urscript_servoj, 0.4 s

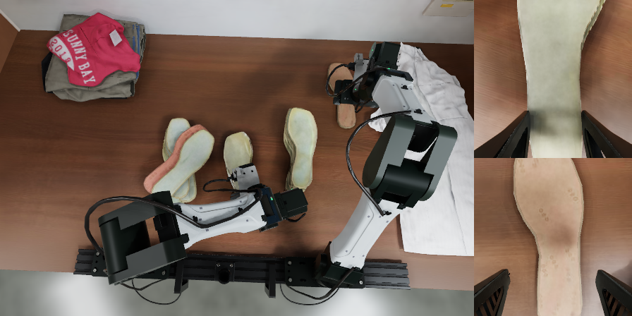R joints -13 126 94 -35 -4 -9, 501 -345 59, 40 -2 -92, -5 -100 0, 80. L joints -70 114 69 -46 -25 -88, 187 -45 37, 39 15 -91, 32 -95 -2, 49. Camera 43 -25 810, 31 1 -95, 4 -100 0
servoj([-0.2247, 2.1955, 1.6405, -0.6051, -0.0718, -0.1504]) # right
rq_move(41) # right
servoj([-1.2134, 1.9921, 1.2100, -0.8089, -0.4370, -1.5321]) # left
rq_move(125) # left

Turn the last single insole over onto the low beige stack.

servoj([-0.2402, 2.2370, 1.6129, -0.5680, -0.0764, -0.1537]) # right
rq_move(40) # right
servoj([-1.2136, 1.9498, 1.2537, -0.8408, -0.4332, -1.5234]) # left
rq_move(41) # left
